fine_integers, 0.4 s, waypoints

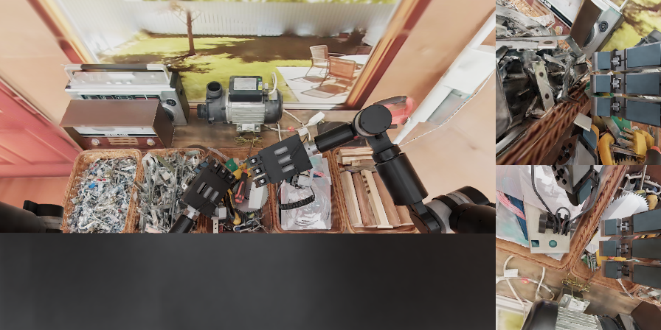R 361 -113 151, 37 -25 -89, -34 -93 11, 44, tips -112 -62 133, -110 -113 134, -85 -132 134, -63 -152 127. L 374 121 70, 42 39 -82, 88 3 47, 19, tips -111 71 127, -93 93 122, -70 112 122, -48 131 117. Base. Head 0 63. Camera 42 0 864, 46 -1 -89, 0 -100 1
36149,-11272,15140,28483,-4710,6210,4432,-11163,-6189,13325,-10952,-11274,13374,-8549,-13195,13390,-6297,-15190,12732,37369,12077,7008,19337,22105,9203,1949,-11142,7066,12681,-9306,9267,12208,-7019,11172,12198,-4804,13079,11682,0,0,0,2,10991

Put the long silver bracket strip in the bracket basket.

36151,-11272,15144,28481,-4706,6182,4344,-11164,-6149,13354,-10931,-11249,13369,-8611,-13276,13405,-6274,-15157,12726,37537,12047,6968,19344,22086,9196,1878,-11143,7040,12705,-9306,9267,12208,-7019,11172,12198,-4804,13079,11682,-3,6,2,1,10968
